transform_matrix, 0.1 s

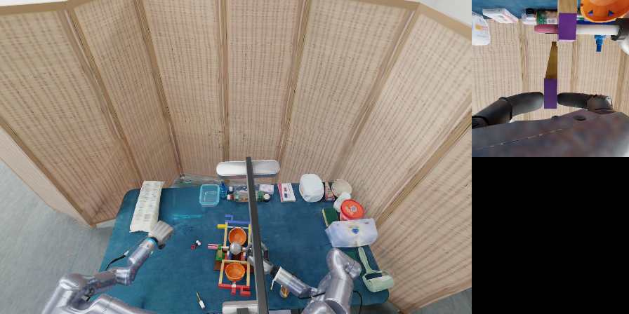R 367 -90 209, 97 -9 -24, 9 100 -1, 13, tips -10 102 112, -23 123 133, -28 81 85, -45 83 78, -63 85 72. L 400 328 183, 0 0 -100, 91 -42 0, 24, tips -5 93 119, 14 119 146, 16 84 79, 34 90 74, 51 88 66. Camera -97 30 1247, 69 -3 -72, -4 -100 0
right matrix: -0.239 0.093 0.967 0.367 0.009 0.996 -0.094 -0.090 -0.971 -0.014 -0.238 0.209; gripper: 0.013; thumb: -0.010 0.102 0.112; index: -0.023 0.123 0.133; middle: -0.028 0.081 0.085; ring: -0.045 0.083 0.078; little: -0.063 0.085 0.072
left matrix: 0.424 0.906 0.003 0.400 0.906 -0.424 -0.003 0.328 -0.001 0.004 -1.000 0.183; gripper: 0.024; thumb: -0.005 0.093 0.119; index: 0.014 0.119 0.146; middle: 0.016 0.084 0.079; ring: 0.034 0.090 0.074; little: 0.051 0.088 0.066

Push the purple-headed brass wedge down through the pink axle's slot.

right matrix: -0.253 0.101 0.962 0.365 0.017 0.995 -0.100 -0.091 -0.967 -0.009 -0.253 0.209; gripper: 0.000; little: -0.063 0.085 0.073
left matrix: 0.424 0.906 0.002 0.400 0.906 -0.424 -0.003 0.328 -0.002 0.003 -1.000 0.183; gripper: 0.029; thumb: -0.005 0.093 0.118
